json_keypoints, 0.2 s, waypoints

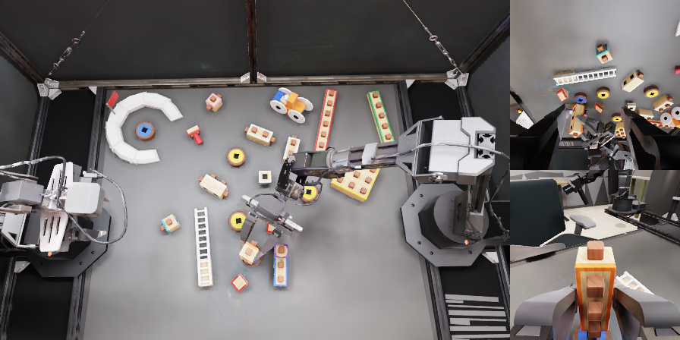R -69 17 104, -81 52 -26, 53 85 3, 31. L -4 290 242, -2 -44 -90, 100 -2 -1, 55. Camera -146 0 925, 31 0 -95, -3 -100 -1
{"right": {"points": [29.1, -45.4, 135.3, -82.1, -4.6, 103.2, -55.1, 38.5, 104.8]}, "left": {"points": [-2.1, 343.3, 349.7, 33.8, 289.4, 241.8, -41.7, 290.9, 242.4]}}

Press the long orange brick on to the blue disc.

{"right": {"points": [29.0, -47.4, 133.6, -74.5, 5.8, 102.8, -64.0, 22.8, 103.3]}, "left": {"points": [-1.0, 340.5, 349.3, 35.7, 287.6, 241.1, -40.4, 288.6, 241.6]}}
